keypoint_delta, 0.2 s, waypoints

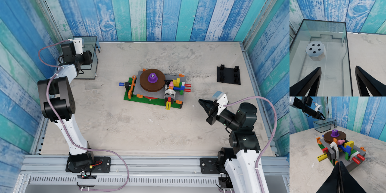R 225 737 391, -69 18 70, 71 0 70, 0. L -336 812 728, 6 54 84, 100 -10 -1, 55. Camera 949, -1 87 49, 100 2 0

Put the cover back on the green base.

R500500500 L468494499495471519486459520
